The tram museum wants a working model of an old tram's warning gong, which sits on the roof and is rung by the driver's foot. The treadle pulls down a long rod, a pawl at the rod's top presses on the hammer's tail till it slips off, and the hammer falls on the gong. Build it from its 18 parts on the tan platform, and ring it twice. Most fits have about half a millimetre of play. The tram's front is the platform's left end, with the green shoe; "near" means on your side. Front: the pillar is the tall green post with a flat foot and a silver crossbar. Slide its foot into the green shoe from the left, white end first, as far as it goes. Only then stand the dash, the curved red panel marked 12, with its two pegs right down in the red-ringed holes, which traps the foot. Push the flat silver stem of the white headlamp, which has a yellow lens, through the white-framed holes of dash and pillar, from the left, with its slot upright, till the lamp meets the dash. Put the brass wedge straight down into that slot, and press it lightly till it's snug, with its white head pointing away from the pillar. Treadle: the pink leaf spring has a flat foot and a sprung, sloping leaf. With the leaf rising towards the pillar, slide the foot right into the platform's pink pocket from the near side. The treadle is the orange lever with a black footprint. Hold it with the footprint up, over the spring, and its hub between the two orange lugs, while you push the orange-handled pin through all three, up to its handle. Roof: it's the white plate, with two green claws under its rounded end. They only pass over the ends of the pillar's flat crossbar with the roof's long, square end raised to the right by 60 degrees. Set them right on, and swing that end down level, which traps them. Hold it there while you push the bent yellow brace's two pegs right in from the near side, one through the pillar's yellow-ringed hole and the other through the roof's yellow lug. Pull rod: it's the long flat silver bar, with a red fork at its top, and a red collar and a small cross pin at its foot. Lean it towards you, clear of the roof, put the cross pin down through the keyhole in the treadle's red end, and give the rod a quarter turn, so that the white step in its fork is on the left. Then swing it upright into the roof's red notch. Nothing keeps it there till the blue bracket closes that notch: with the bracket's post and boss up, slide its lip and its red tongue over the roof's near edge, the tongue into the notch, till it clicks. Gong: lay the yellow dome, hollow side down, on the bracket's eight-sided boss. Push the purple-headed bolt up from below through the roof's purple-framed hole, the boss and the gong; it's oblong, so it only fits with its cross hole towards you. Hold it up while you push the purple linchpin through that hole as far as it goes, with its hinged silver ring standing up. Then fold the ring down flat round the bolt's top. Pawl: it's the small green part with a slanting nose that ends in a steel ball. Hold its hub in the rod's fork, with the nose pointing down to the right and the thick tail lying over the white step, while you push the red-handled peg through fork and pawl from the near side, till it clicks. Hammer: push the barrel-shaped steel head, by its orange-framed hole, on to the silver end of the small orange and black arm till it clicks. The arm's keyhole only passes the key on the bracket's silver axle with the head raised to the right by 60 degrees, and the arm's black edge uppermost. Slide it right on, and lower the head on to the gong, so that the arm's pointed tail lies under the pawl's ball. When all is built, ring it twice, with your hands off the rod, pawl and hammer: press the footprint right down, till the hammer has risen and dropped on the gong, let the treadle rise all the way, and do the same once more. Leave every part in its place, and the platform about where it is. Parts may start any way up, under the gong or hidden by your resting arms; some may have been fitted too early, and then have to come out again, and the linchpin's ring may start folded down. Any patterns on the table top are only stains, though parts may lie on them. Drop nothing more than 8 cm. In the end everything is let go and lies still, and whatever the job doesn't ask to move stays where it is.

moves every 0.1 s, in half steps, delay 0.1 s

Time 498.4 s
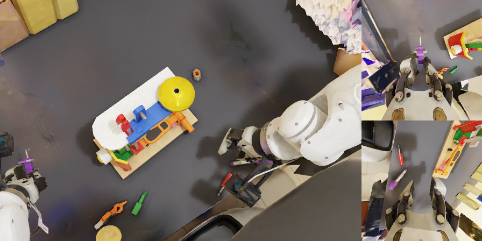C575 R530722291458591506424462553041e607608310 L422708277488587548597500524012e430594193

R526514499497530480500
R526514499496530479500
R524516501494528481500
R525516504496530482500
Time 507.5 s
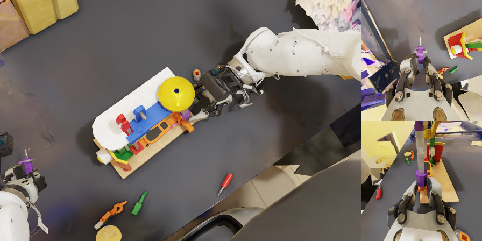C575 R502729311422520441440504580022e589656314 L422708277488587548597500524012e430594193

R480502503496496509490e458526489
R484506501498496506490
R487504500498498506490
R487502500495498506490
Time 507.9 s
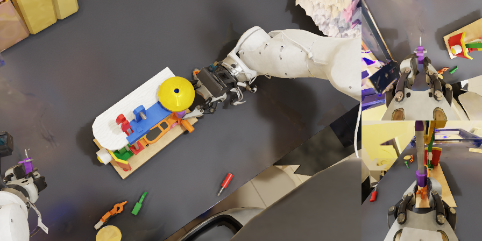C575 R499729312422514439438502579022e583661312 L422708277488587548597500524012e430594193

R487502500495498506490
R487504500498498506490
R493504500
hold
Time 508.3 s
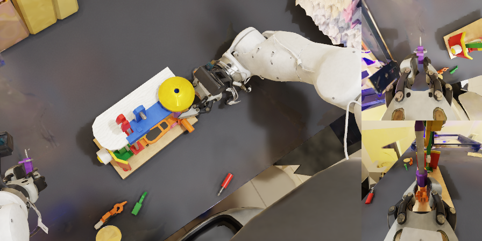C575 R496729313422509438437501578022e579665310 L422708277488587548597500524012e430594193

hold
hold
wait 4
R501496498
R503494500500500497490
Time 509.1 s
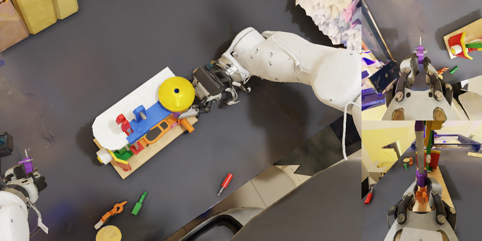C575 R496729312423509437437501578022e579665309 L422708277488587548597500524012e430594193

R503494502
R502494504
hold
hold
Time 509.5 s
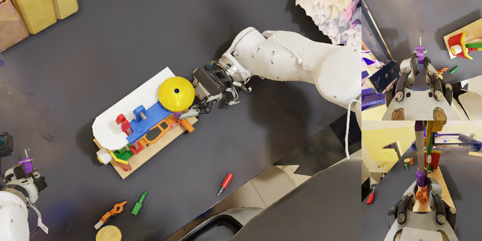C575 R497728312423510437437502578022e580664310 L422708277488587548597500524012e430594193

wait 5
R499500502
R499500502500502500490
hold
hold
hold
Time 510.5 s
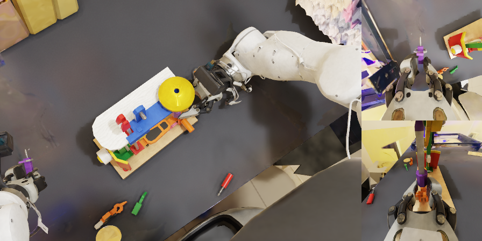C575 R497728312422510438438502578022e580663310 L422708277488587548597500524012e430594193

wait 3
R498496499
R498490499
R497488500
R499488502
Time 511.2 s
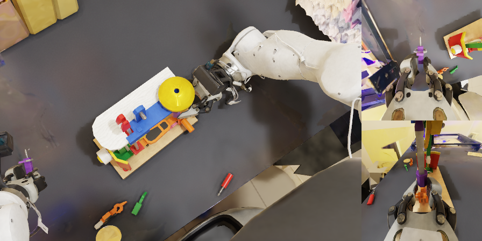C575 R496727313422510438438502578022e581662311 L422708277488587548597500524012e430594193

R500486500
R500488500
R500486500
R500486500
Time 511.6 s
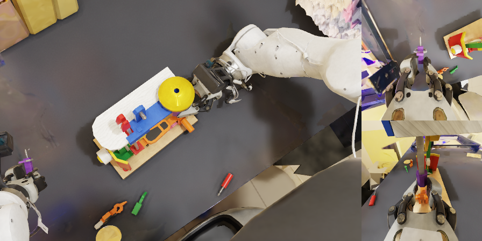C575 R496725312422510438438502578022e582660312 L422708277488587548597500524012e430594193

R502486501
R502488501
R502486501
R500488500
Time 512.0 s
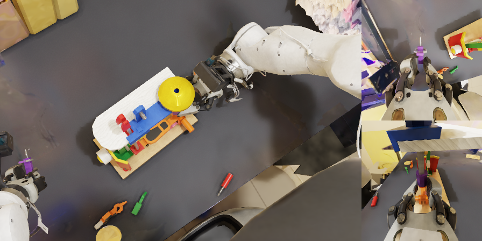C575 R497722312422510438438502578022e584658313 L422708277488587548597500524012e430594193

R500488500
R500486500
R502488501
R500486500
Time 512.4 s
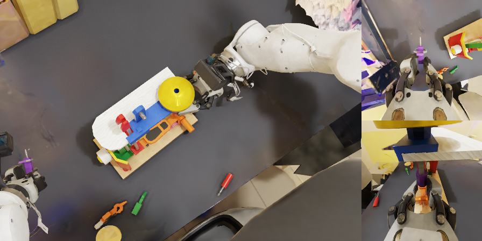C575 R497720313422510438438502578022e585656314 L422708277488587548597500524012e430594193

R500486500
R500486500
R500486500
R500486500
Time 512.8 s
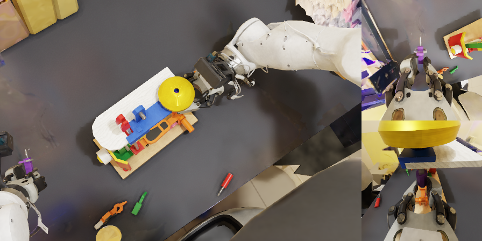C575 R497717313422510438438502578022e587654314 L422708277488587548597500524012e430594193

R500486500
R500486500
R500486500
R500488500
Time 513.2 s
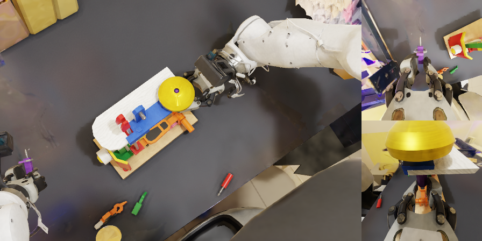C575 R497715313422510438438502578022e588652315 L422708277488587548597500524012e430594193

R500486500
R500486500
R500486500
R501486498
